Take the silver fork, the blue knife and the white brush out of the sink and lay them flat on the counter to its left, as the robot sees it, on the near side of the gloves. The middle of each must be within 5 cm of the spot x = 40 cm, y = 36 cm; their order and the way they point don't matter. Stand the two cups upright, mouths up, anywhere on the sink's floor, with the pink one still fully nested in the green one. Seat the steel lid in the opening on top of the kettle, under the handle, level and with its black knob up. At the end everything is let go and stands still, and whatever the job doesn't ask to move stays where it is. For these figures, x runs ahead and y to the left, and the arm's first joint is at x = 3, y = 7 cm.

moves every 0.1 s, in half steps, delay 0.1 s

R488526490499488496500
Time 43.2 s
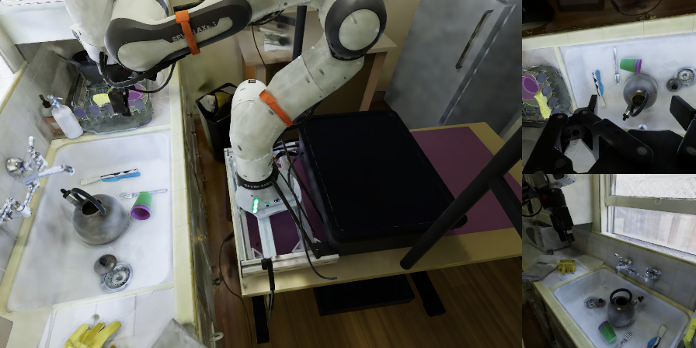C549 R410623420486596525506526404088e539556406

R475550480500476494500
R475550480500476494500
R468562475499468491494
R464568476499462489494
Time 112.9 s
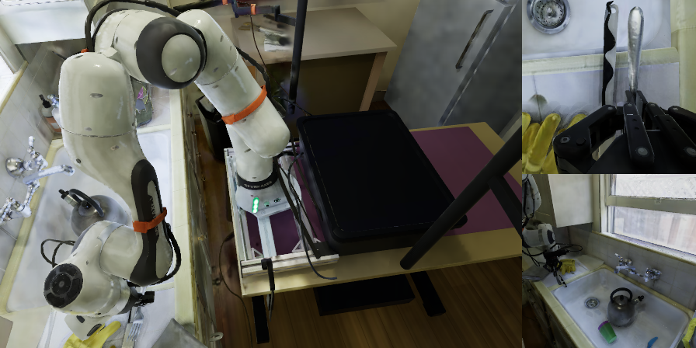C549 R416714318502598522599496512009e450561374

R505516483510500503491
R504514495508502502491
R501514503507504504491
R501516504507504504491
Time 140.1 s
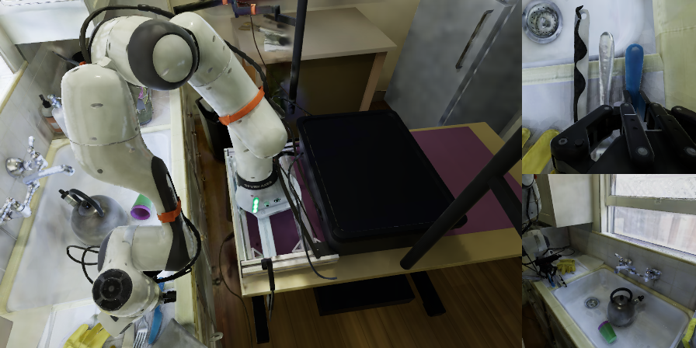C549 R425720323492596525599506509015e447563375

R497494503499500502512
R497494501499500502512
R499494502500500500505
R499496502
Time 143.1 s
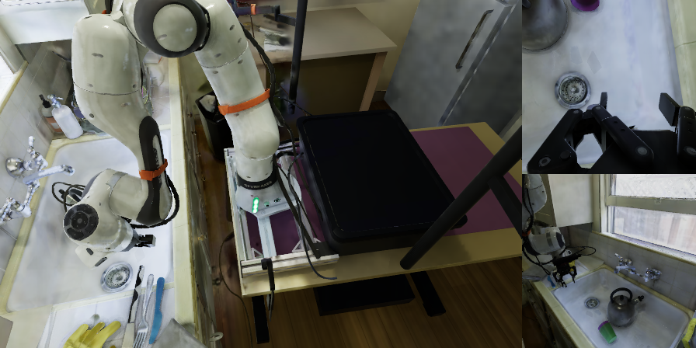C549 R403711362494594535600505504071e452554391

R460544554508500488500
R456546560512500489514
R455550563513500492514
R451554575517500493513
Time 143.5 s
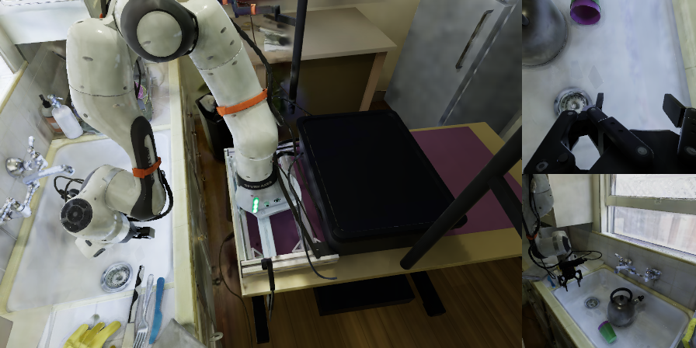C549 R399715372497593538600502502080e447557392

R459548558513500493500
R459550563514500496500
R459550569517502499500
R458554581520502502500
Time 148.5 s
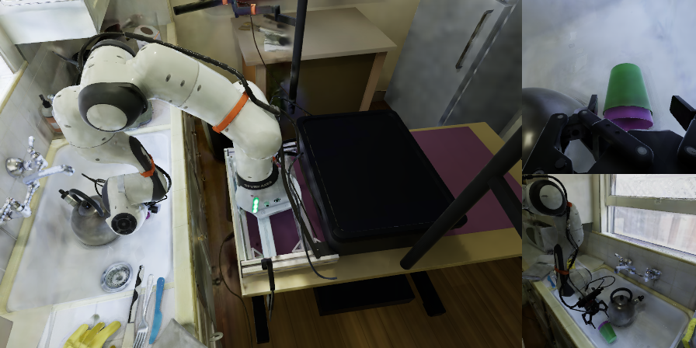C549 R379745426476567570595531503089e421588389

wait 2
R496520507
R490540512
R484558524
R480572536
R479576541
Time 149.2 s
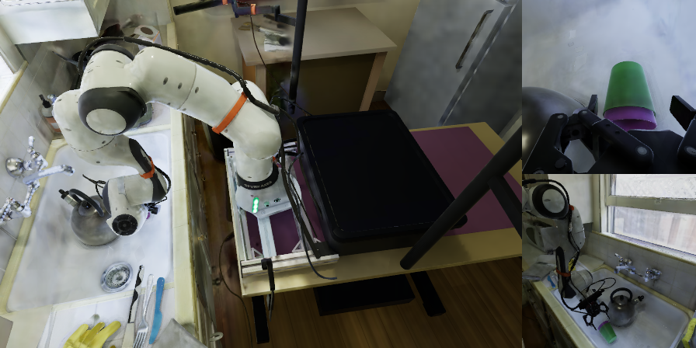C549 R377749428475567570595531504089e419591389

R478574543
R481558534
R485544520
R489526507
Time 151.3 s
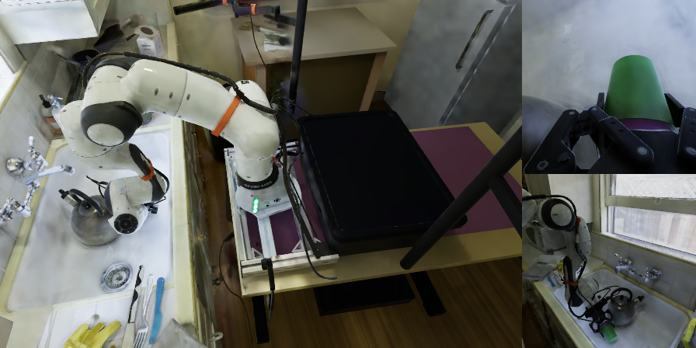C549 R373757434476569568595532502073e416598393

R528358477465498485490
R539346477463500484490
R544362472460498481490
R547370463452496479490
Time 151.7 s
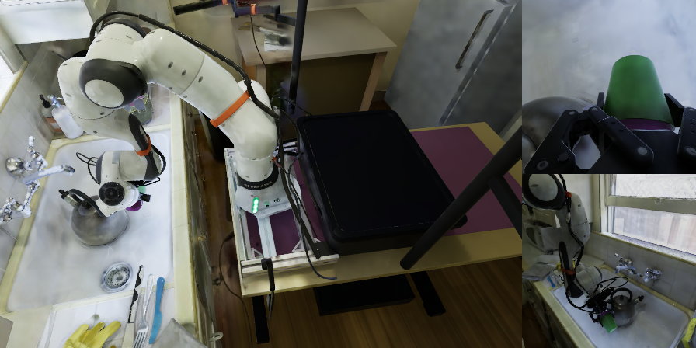C549 R373739430479581555596527498073e424580401

R541394465447490481490
R534416471444486484490
R529452476445484487490
R521480479445480489490
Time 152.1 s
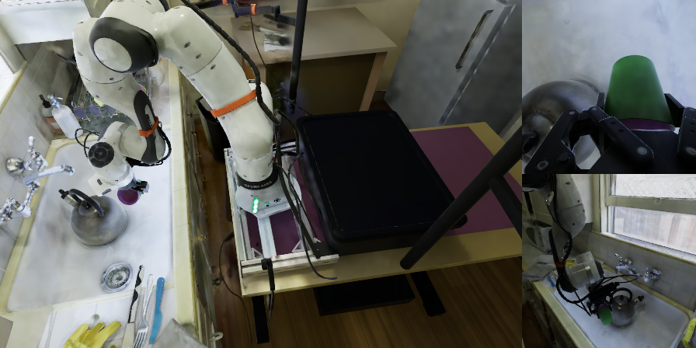C549 R376727427485594532598517495073e433567411

R514510481446478491490
R507528483445476493490
R500550487445474495490
R495566490444474497490
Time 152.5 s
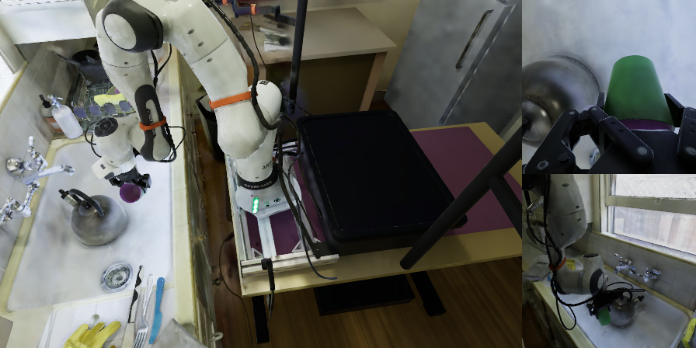C549 R378728425490599506600510501073e437568429

R488576492442474498490
R483582495444474497490
R477584493442476496490
R474582490443476495490
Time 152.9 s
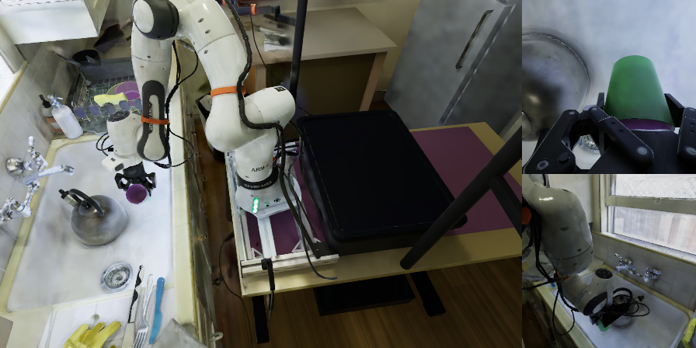C549 R380737426495598480599507510073e444582456

R475576488442478492490
R479570487440478490490
R480548483454484492490
R484540484459486491490
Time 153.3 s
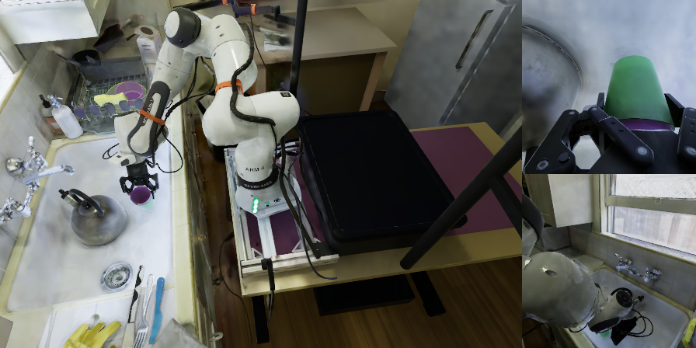C549 R380747428503590457598505518073e454603475

R492532485462486488490
R495526488464484487490
R493522489471488491490
R493520487480492498490
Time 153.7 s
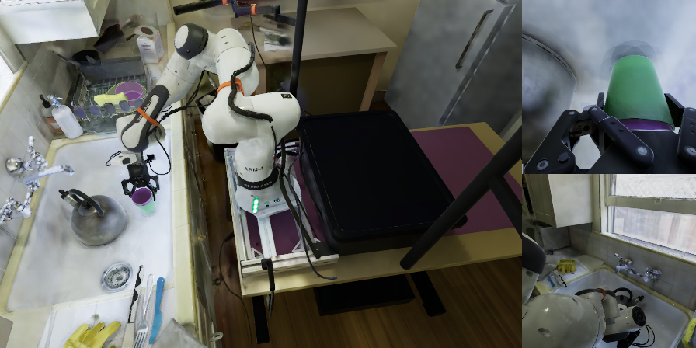C549 R379753429511582444598501522073e457616479

R495520482485494500490
R500518481487494500490
R502516482488492498490
R503514484490492499490
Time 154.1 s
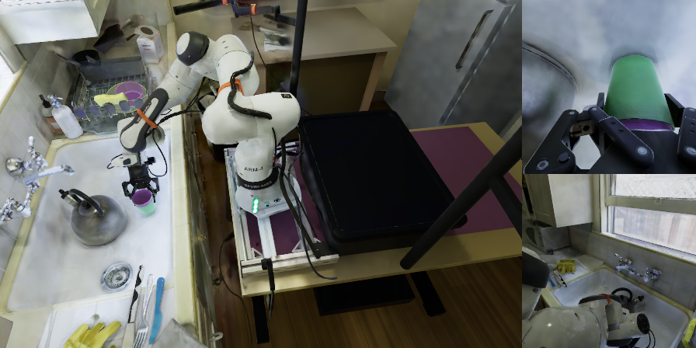C549 R378756429512579440598502522073e456622479

R503512484492492499490
R503512484492494499490
R503512484494494500490
R503512484494494500490
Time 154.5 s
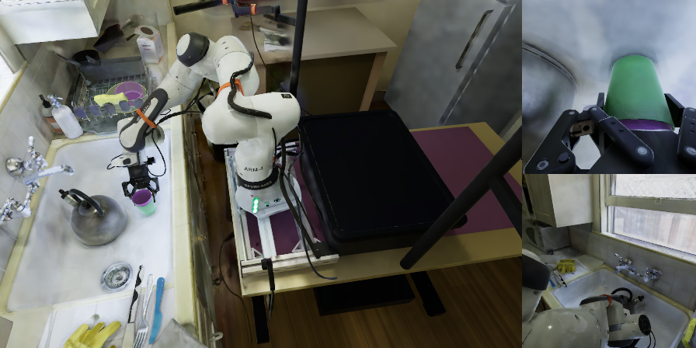C549 R378756429513579439597502523073e456623479

R503512484494494500490
R503512484494494500490
R503512484494494500490
R503512484494494500490
R503516484494494500490
R503520484494494500490
R503522484494494500490
R503524484494494500490
R503516490494494500516
R502506494494494500516
R501502496494494500516
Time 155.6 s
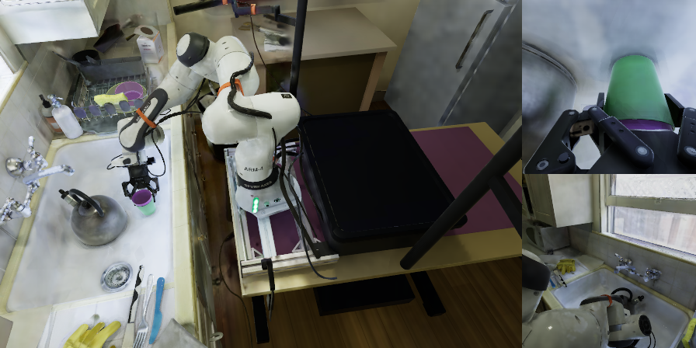C549 R378756429513578439597502523076e456623479

R504496495494494500510
R504476501494494498500e489474494
R501456509494494500500e495462496
R500438519494492498500
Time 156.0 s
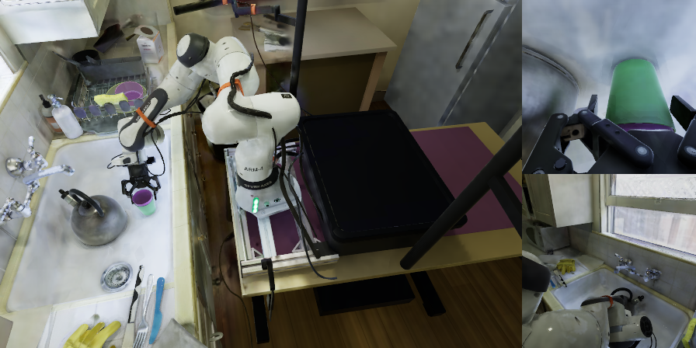C549 R377756431512578439598502522088e457623479

R504424528496492499500
R506406535496492499500
R507394538496492499500
R509372530496490499500
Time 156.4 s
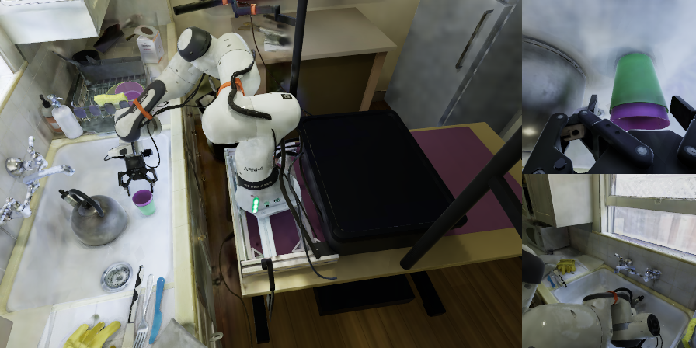C549 R374747436512578438598502521088e458618480

R514356523496490499500
R519360512498490499500
R524374503499490497500
R529414494499490497500
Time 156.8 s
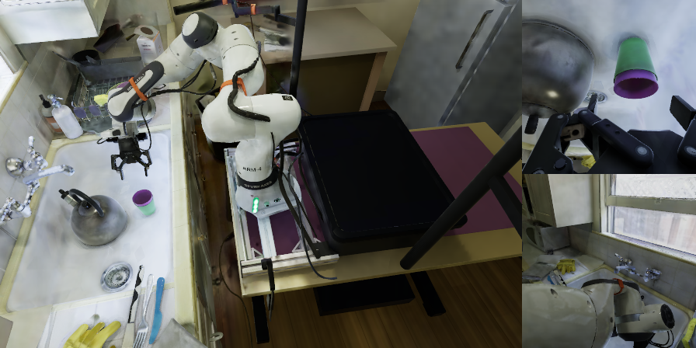C549 R372729442511577438598503522088e462609481

R530450486497492495500
R527476481497494497500
R524488478495494496500
R523490480497494497500
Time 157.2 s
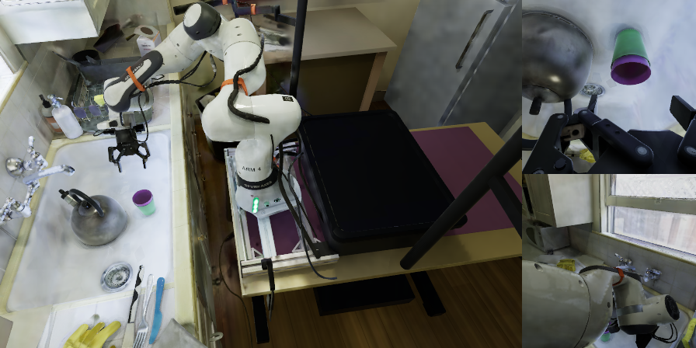C549 R373722444512578439597503523088e464603480

R521490481497494497500
R520488483497496497500
R519488485496496499500
R519488485496496499500
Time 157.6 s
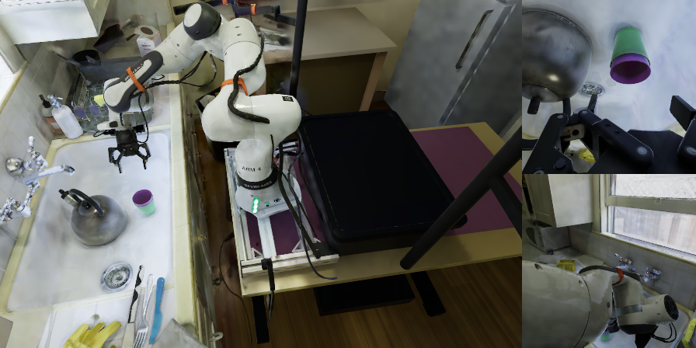C549 R373722443513578439597503523089e464603480

R519488485496496499500
R517488485496496499500
R516488484496494499500
R514490488498494499500
R513490492
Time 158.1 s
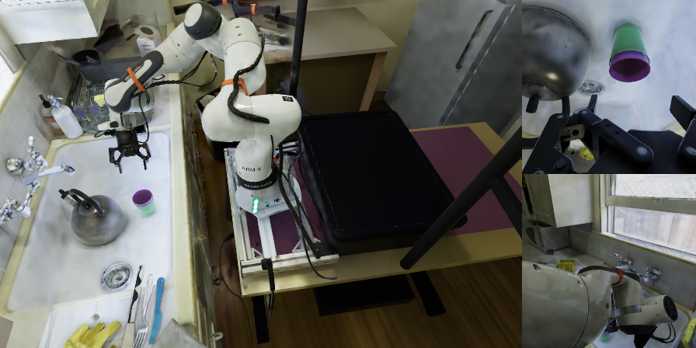C549 R374722442513577438597502523089e465603480

R513490493
R513490493
R513492493
R512494495
R509496499
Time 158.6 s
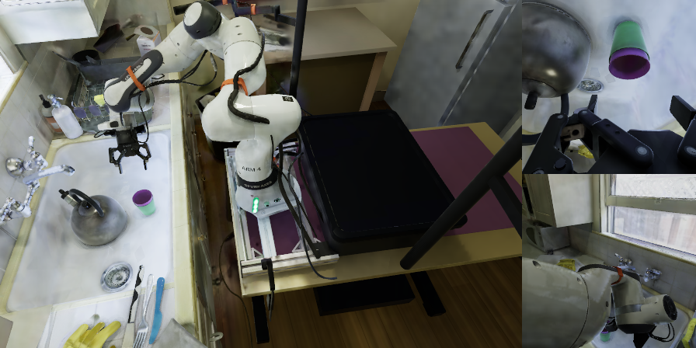C549 R375721441513577437597503524089e465602480

R506500500
R504502499
R504502499
R503502497
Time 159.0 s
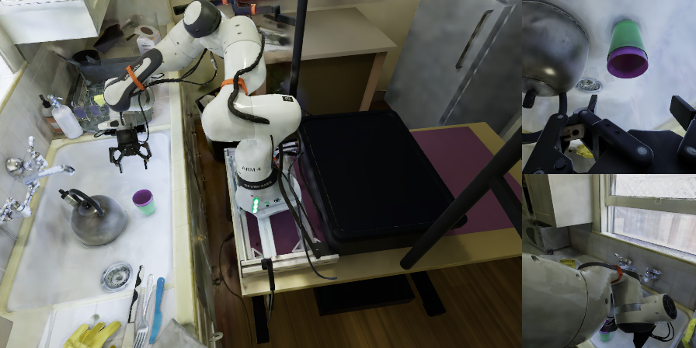C549 R375721441513577437597503524089e465601480

R503502497
hold
hold
hold
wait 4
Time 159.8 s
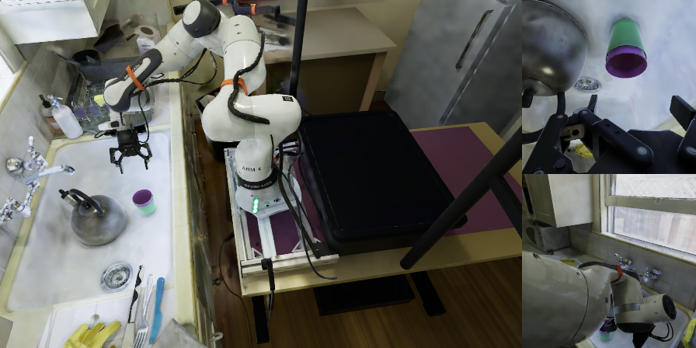C549 R376721441514577437597503525089e464600479

hold
hold
hold
hold
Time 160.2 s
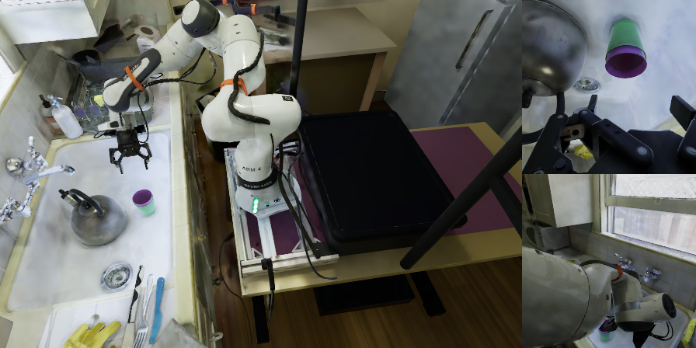C549 R376721441515577438597502526089e464600479

hold
hold
hold
hold
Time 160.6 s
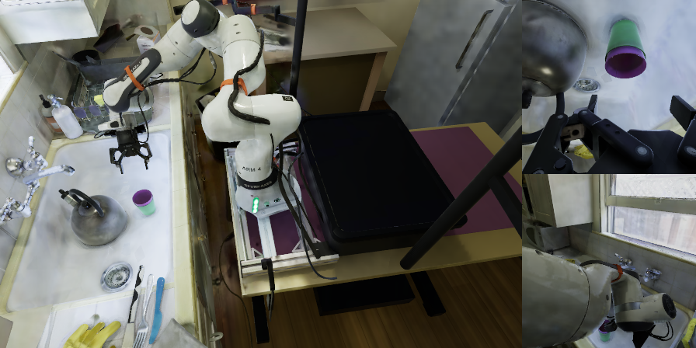C549 R376721441515577438597502526089e464600479

hold
hold
hold
hold
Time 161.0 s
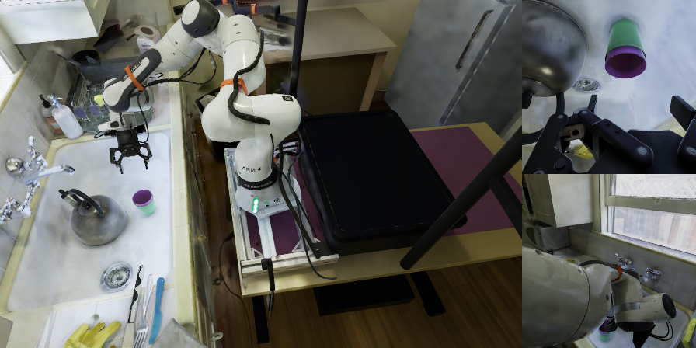C549 R376721441515577438597502526089e464600479

hold
hold
hold
hold
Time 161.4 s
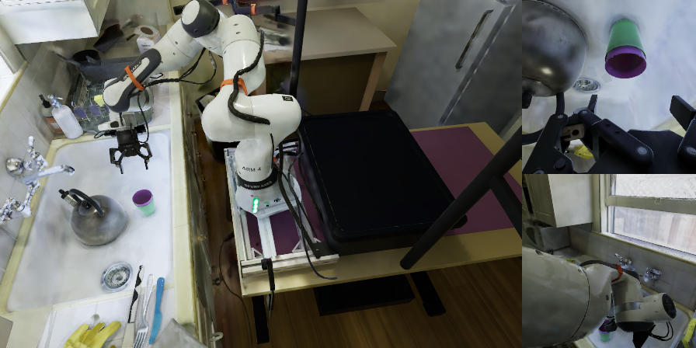C549 R376721441515577438597502526089e464600479

done
